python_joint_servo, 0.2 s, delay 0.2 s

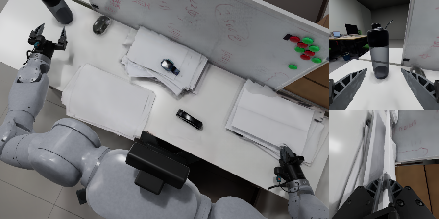R joints -51 -18 -29 -66 -13 -25 -54, 324 -418 55, 79 44 -43, 48 1 88, 8. L joints 117 -44 -103 -62 -52 -21 -13, 355 627 114, 92 30 -25, 29 -95 -5, 81. Camera 89 -1 1148, 15 7 -99, 43 -90 0
right.servo_j([-0.882, -0.307, -0.501, -1.143, -0.222, -0.444, -0.949])
right.gripper.move(0.008)
left.servo_j([2.044, -0.776, -1.792, -1.088, -0.916, -0.372, -0.235])
left.gripper.move(0.081)

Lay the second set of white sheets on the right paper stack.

right.servo_j([-0.883, -0.308, -0.505, -1.144, -0.223, -0.445, -0.946])
right.gripper.move(0.000)
left.servo_j([1.961, -0.781, -1.764, -1.033, -0.932, -0.330, -0.240])
left.gripper.move(0.082)
